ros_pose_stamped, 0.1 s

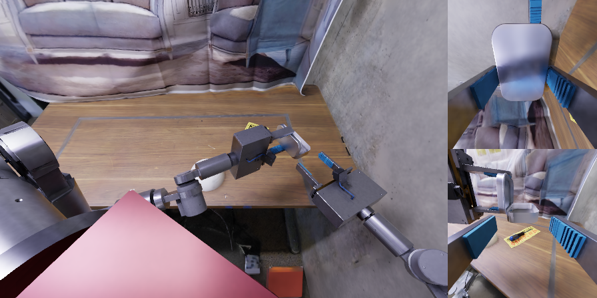R 467 31 244, 47 88 -7, 88 -47 1, 74. L 473 126 275, 88 -47 -9, -7 4 -100, 62. Base. Head 34 52. Camera 45 43 735, 52 35 -78, 56 -83 0
right_pose: {position: {x: 0.4671, y: 0.0310, z: 0.2440}, orientation: {x: -0.624, y: -0.379, z: -0.586, w: 0.351}}
right_gripper: {position: 0.0736}
left_pose: {position: {x: 0.4728, y: 0.1257, z: 0.2751}, orientation: {x: -0.377, y: 0.633, z: -0.579, w: 0.348}}
left_gripper: {position: 0.0621}
base: {forward: 0.0000, left: 0.0000, turn_left: 0.000}
head: {pan: 0.598, tilt: 0.900}

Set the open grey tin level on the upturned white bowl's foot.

right_pose: {position: {x: 0.4521, y: 0.0083, z: 0.2635}, orientation: {x: -0.626, y: -0.376, z: -0.582, w: 0.357}}
right_gripper: {position: 0.0740}
left_pose: {position: {x: 0.4728, y: 0.1257, z: 0.2750}, orientation: {x: -0.378, y: 0.633, z: -0.580, w: 0.347}}
left_gripper: {position: 0.0552}
base: {forward: 0.0000, left: 0.0000, turn_left: 0.001}
